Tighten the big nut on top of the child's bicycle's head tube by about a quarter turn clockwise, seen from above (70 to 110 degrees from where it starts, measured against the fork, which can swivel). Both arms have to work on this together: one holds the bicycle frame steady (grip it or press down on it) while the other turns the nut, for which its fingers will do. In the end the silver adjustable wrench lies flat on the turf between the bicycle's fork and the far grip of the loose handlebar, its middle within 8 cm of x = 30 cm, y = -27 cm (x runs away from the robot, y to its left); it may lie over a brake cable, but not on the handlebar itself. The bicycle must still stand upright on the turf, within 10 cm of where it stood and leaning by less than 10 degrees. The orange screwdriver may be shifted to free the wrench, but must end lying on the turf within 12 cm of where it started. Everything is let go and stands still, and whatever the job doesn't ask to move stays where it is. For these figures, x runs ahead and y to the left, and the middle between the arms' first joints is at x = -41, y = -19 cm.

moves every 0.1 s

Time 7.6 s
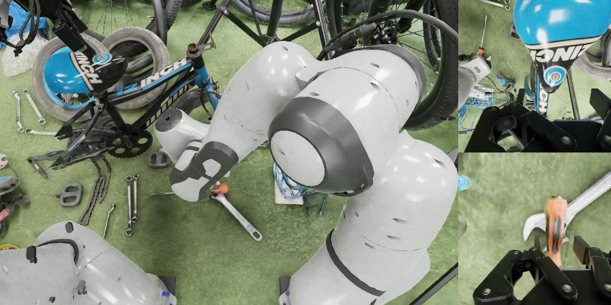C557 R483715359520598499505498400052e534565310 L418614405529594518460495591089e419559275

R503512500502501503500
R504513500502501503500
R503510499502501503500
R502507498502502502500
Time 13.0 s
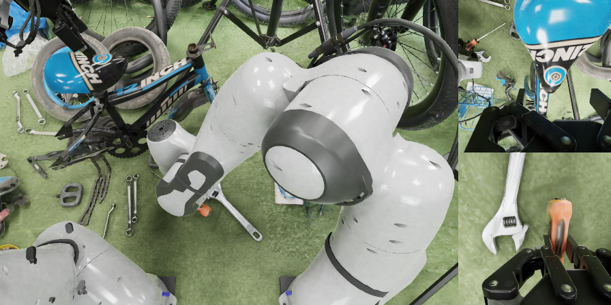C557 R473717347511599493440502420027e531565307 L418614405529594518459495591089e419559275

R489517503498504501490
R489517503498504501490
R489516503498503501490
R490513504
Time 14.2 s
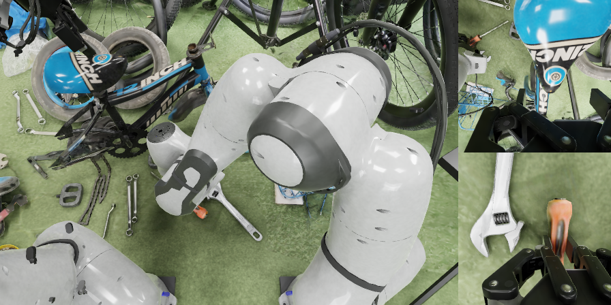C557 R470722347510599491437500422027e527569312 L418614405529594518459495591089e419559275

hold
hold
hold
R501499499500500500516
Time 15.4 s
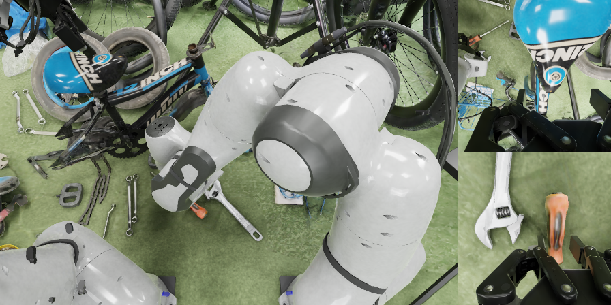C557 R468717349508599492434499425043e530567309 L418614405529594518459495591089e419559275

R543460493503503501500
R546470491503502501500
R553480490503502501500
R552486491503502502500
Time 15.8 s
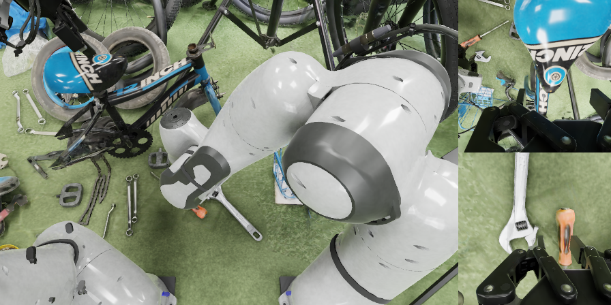C557 R478710349506600494430500429043e536561300 L418614405529594518459495591089e419559275

R550491492503502503500
R541492494503501503500
R536495495504501503500
R531496496504500503500
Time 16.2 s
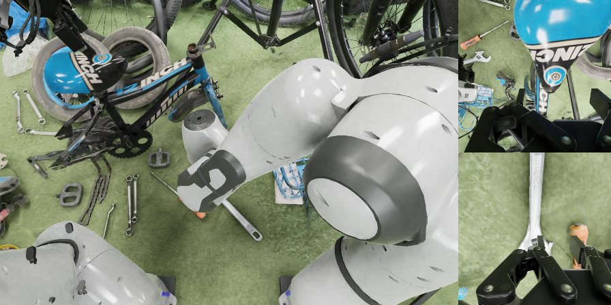C557 R488709348503600496427500432043e541559294 L418614405529594518459495591089e419559275

R529498497503500502500
R527498497503500502500
R523498498503500502500
R521498498503499502500
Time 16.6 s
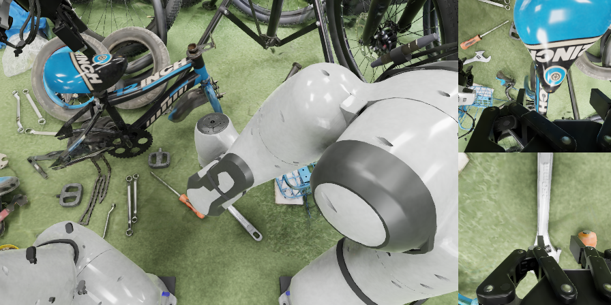C557 R493710348502600497425500433043e542558292 L418614405529594518459495591089e419559275

R518497498
R516498498502499501500
R515500498
R515501499502499501500
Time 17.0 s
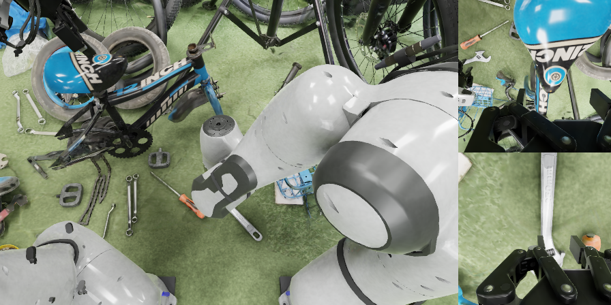C557 R495711348501600498425500434043e543558292 L418614405529594518459495591089e419559275

R514501499
R512500499
R510499499
R509498499
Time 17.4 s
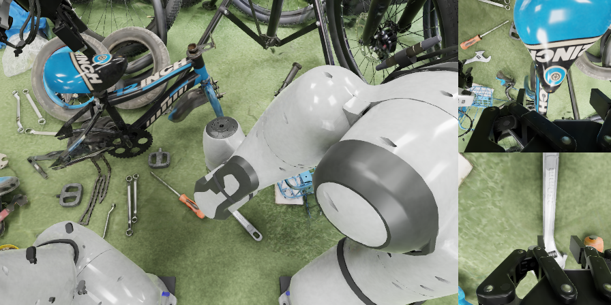C557 R496712348501600499424500435043e543558292 L418614405529594518459495591089e419559275

R509498499
R508497499
R505497499
R502497499
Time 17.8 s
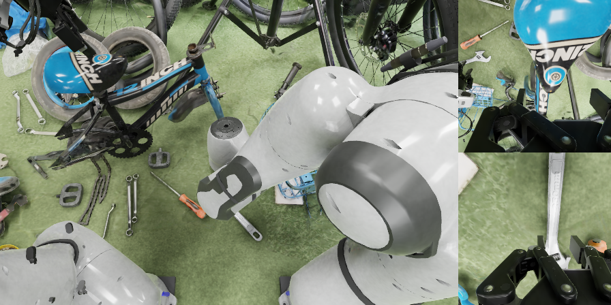C557 R498711348500600499425500434043e543558291 L418614405529594518459495591089e419559275

R500497499
R499499499
hold
hold
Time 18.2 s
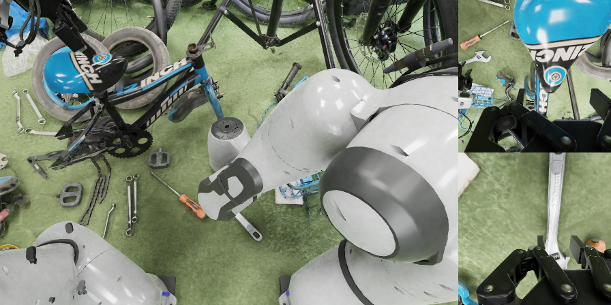C557 R498711348500600500426500433043e544558290 L418614405529594518459495591089e419559275

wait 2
R499504500
R499507500
R499510500
R499511500
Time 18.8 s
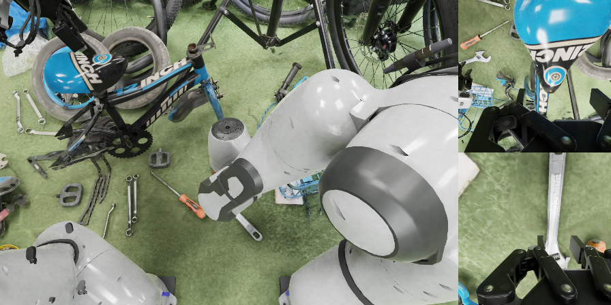C557 R499711348500600500426500433043e544558290 L418614405529594518459495591089e419559275

R499513500
R498515501
R498516501
R498517501
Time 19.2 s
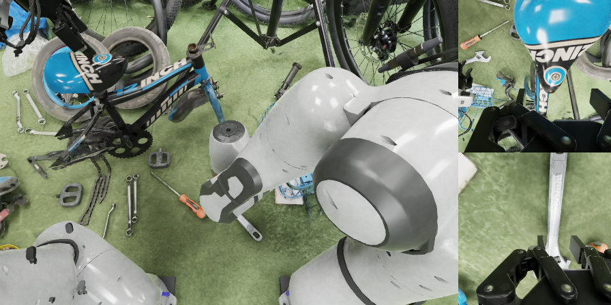C557 R499713348500600500426500433043e543558292 L418614405529594518459495591089e419559275

R498517501
R498517501
R498517501
R498517502
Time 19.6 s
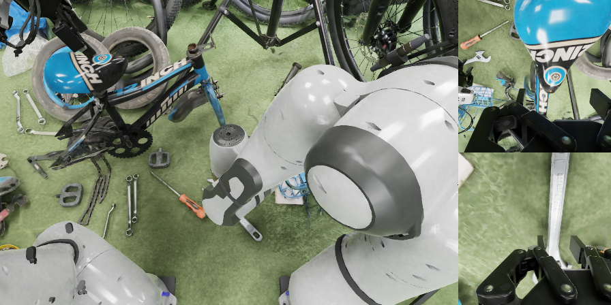C557 R499716347500600500427500432043e542559296 L418614405529594518459495591089e419559275

R498515503
R498515503
R498515504
R498516504
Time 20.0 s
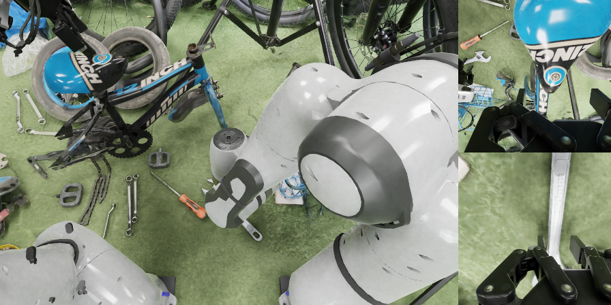C557 R499719347500600500427500432043e541560299 L418614405529594518459495591089e419559275

R498515504
R497515504
R496514504
R495513505
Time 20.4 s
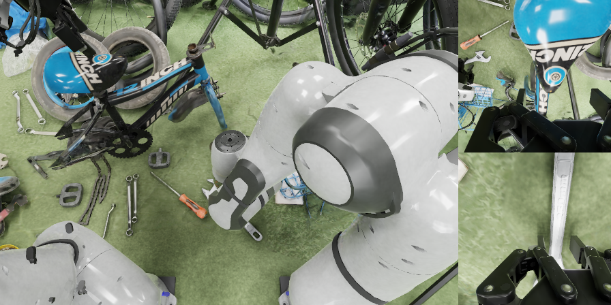C557 R500721347500600500426500432043e540561301 L418614405529594518459495591089e419559275

R495513504
R495513504
R495513504
R495513504
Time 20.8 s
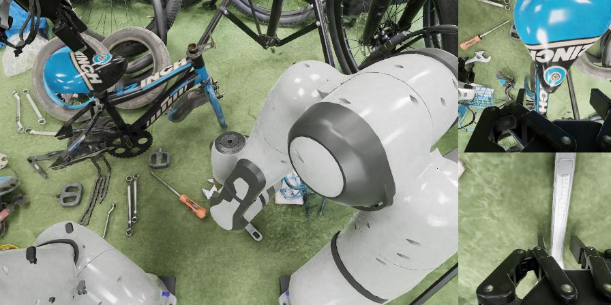C557 R499723347500600500426500432043e539562304 L418614405529594518459495591089e419559275

R495513504
R495513504
R496514504
R496514504
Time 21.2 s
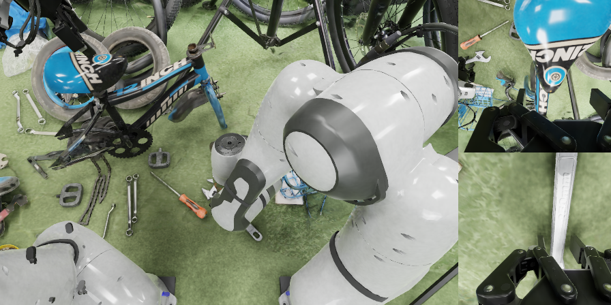C557 R499724347499600500426500432043e539562305 L418614405529594518459495591089e419559275

R496514504
R496514504
R500500500500500500500
hold
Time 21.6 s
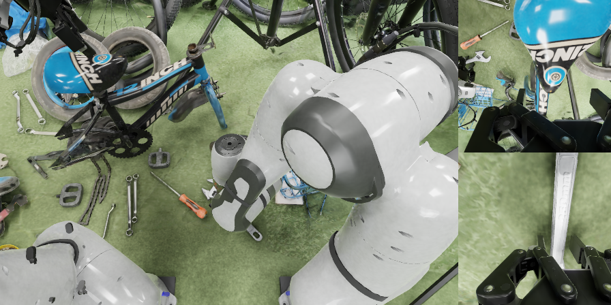C557 R499725347499600500426500432043e538563306 L418614405529594518459495591089e419559275

hold
hold
hold
hold
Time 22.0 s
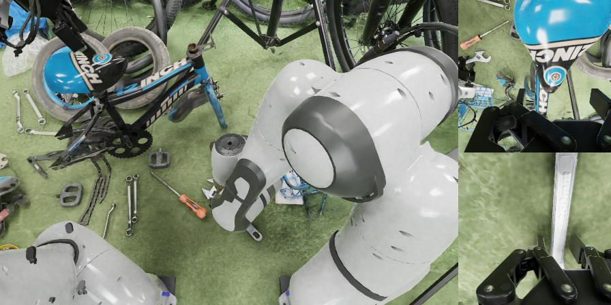C557 R499724347499600500426499433043e538563306 L418614405529594518459495591089e419559275

R499498502500500499460
R497496503500501499460
R497496503500501499460
R498498502499501498471
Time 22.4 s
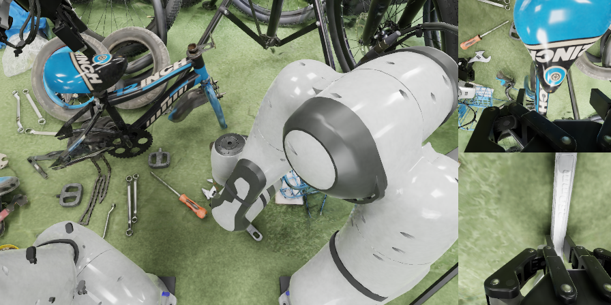C557 R499724347499600501426499432022e539563306 L418614405529594518459495591089e419559275

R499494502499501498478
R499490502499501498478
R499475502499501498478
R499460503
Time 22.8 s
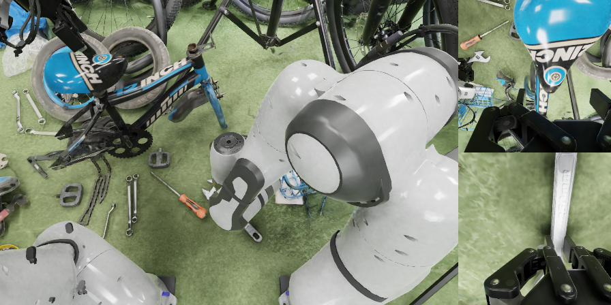C557 R499722347499600499425499433022e540562302 L418614405529594518459495591089e419559275

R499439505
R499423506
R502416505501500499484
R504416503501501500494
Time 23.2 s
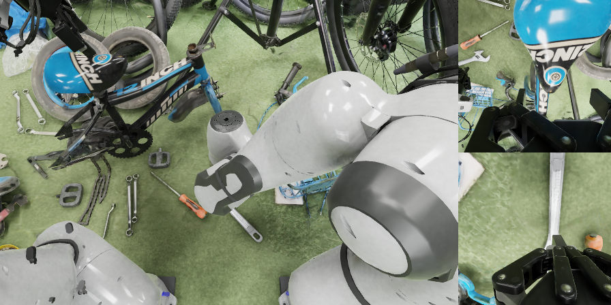C557 R499704350500600500425500434000e546557284 L418614405529594518459495591089e419559275

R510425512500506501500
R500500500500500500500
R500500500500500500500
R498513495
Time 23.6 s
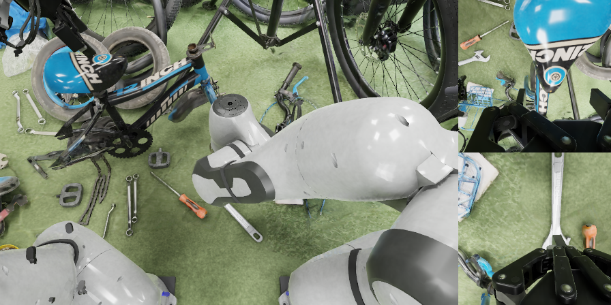C557 R500694351500600502423502436000e551556271 L418614405529594518459495591089e419559275

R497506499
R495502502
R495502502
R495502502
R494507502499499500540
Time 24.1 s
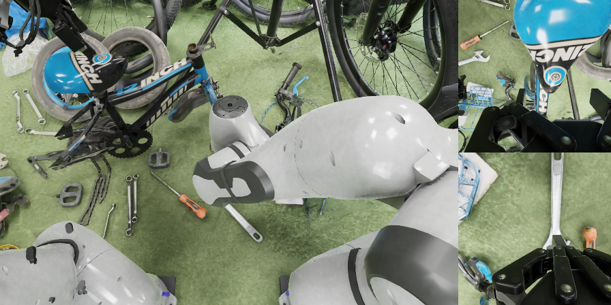C557 R501695350501600501423502436001e550556273 L418614405529594518459495591089e419559275

R493513501499499501540
R491526498499498501540
R490536496498497501530
R490544493498496501520
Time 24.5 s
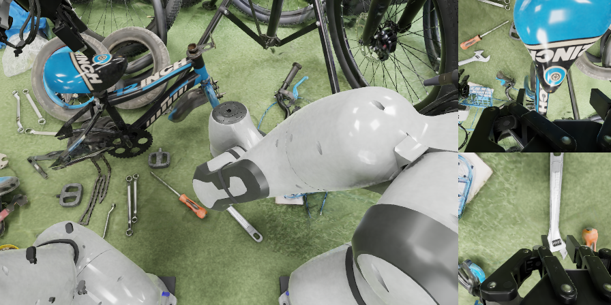C557 R499700350500600501424501435037e548556278 L418614405529594518459495591089e419559275

R491545493498497500511
R493536495498498500500
R494531497
R496526499
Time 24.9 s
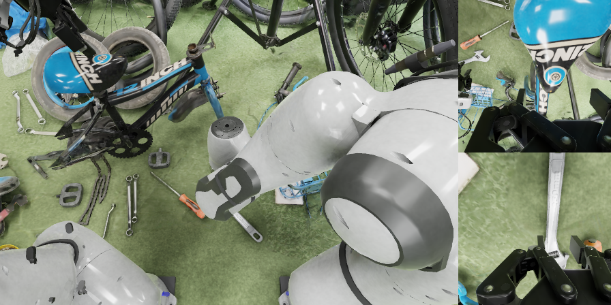C557 R498711347500600499427499432043e544558289 L418614405529594518459495591089e419559275

R496523501
R496520501
R496518502
R496514502
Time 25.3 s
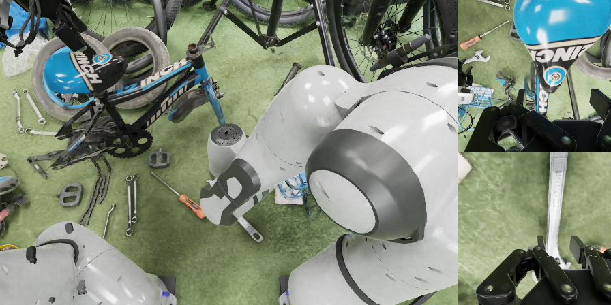C557 R498716347500600499427499431043e542559295 L418614405529594518459495591089e419559275

R496513503
R497512504
R497512505
R498512505
